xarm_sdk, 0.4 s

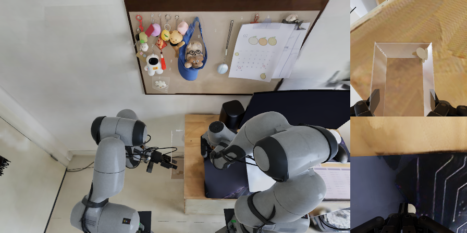R 365 -215 16, 0 -17 -98, 100 -7 2, 2. L 351 40 -73, -30 -91 -29, 69 1 -72, 81. Camera -116 24 1159, 56 1 -83, -2 -100 -3
right.set_servo_cartesian([364.9, -215.3, 16.3, 179.1, 10.0, 85.7])
right.set_gripper_position(22)
left.set_servo_cartesian([351.2, 39.6, -73.0, -112.0, 38.7, 147.8])
left.set_gripper_position(772)

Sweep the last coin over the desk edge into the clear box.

right.set_servo_cartesian([375.8, -157.0, 1.9, 181.0, 9.9, 84.8])
left.set_servo_cartesian([351.1, 39.5, -73.1, -112.0, 38.7, 147.8])
left.set_gripper_position(397)
